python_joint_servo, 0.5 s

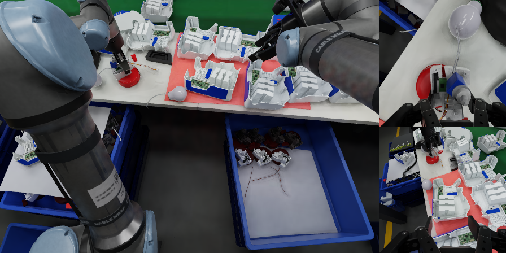R joints -73 -111 -100 -40 127 -49, 613 -84 204, 6 65 -76, 96 -26 -14, 68. L joints -70 -121 -94 -55 90 -108, 645 397 50, -1 0 -100, 79 61 -1, 59. Camera 75 -10 755, 43 14 -89, 15 -99 -8
right.servo_j([-1.268, -1.939, -1.747, -0.704, 2.218, -0.847])
right.gripper.move(0.068)
left.servo_j([-1.227, -2.111, -1.641, -0.968, 1.569, -1.888])
left.gripper.move(0.059)

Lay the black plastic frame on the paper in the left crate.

left.servo_j([-1.228, -2.082, -1.623, -1.015, 1.570, -1.889])
left.gripper.move(0.078)
